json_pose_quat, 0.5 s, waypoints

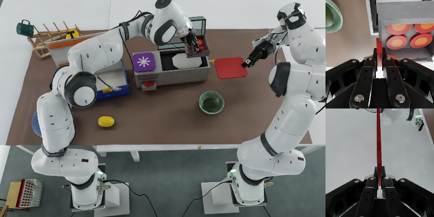R 406 -357 304, -63 77 0, -1 -1 -100, 7. L 540 -166 262, 6 -51 -86, 100 7 3, 9. Camera -230 27 1163, 44 -1 -90, -2 -100 0
{"right": {"position": [0.406, -0.357, 0.304], "rotation": [0.665, -0.667, -0.233, 0.244], "gripper": 0.007}, "left": {"position": [0.540, -0.166, 0.262], "rotation": [0.205, 0.658, 0.704, -0.172], "gripper": 0.009}}

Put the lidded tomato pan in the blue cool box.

{"right": {"rotation": [0.665, -0.666, -0.236, 0.244], "gripper": 0.000}, "left": {"position": [0.487, -0.115, 0.284], "rotation": [0.157, 0.784, 0.559, -0.219], "gripper": 0.000}}
